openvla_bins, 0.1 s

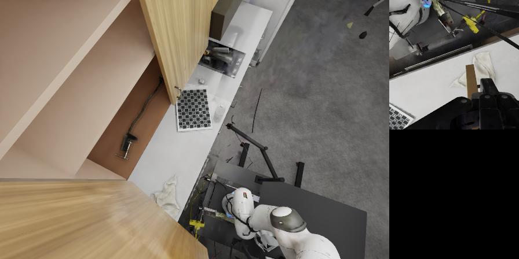R 91 518 504, -7 19 98, -72 66 -18, 0. Camera 1337, 0 -29 -96

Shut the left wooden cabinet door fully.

108 129 135 142 128 142 0
